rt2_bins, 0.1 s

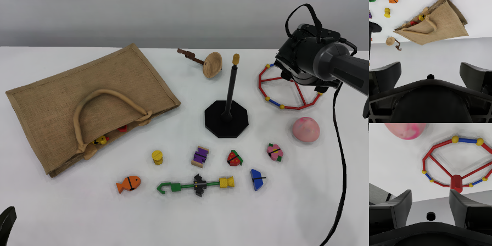R 500 -272 129, 41 -41 -81, 57 81 -13, 55. L 112 299 301, 86 -5 -51, 8 100 3, 99. Camera 4 1 698, 54 4 -84, 3 -100 -2

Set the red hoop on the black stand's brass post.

0 131 129 125 128 126 128 115 128 128 128 128 128 128 0
